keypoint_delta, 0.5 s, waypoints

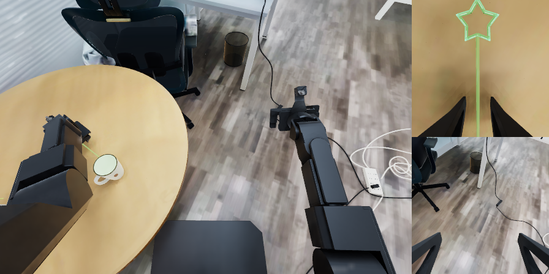R 289 515 388, 8 55 83, 99 -14 0, 99. L -489 653 327, -20 97 14, 57 0 82, 31. Base. Camera 670, 0 88 48, 100 -1 0

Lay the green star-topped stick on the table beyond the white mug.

R500500500500500500500500500 L500471491491497508489497499 B500500500
